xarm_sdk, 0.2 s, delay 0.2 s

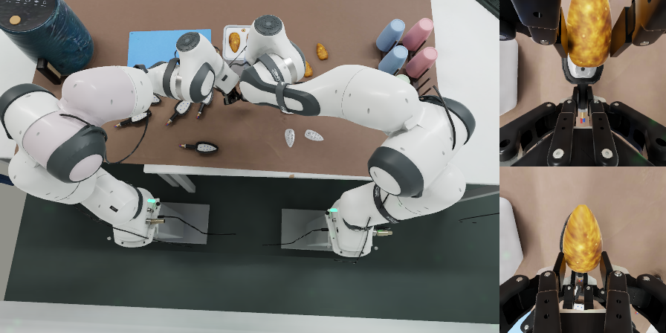R 385 -15 130, 0 11 -99, -100 -8 -1, 40. L 386 40 79, 2 -33 -94, -100 -8 0, 14. Camera -142 -28 1145, 24 1 -97, 4 -100 0
right.set_servo_cartesian([385.1, -14.6, 130.2, -179.4, 6.2, -85.5])
right.set_gripper_position(385)
left.set_servo_cartesian([386.1, 39.9, 78.7, 179.7, -19.5, -85.2])
left.set_gripper_position(134)

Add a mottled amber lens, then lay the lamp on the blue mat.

right.set_servo_cartesian([390.0, 2.9, 105.9, -179.8, 4.2, -85.1])
right.set_gripper_position(1)
left.set_servo_cartesian([385.9, 39.9, 78.9, 179.8, -19.5, -85.2])
left.set_gripper_position(2)
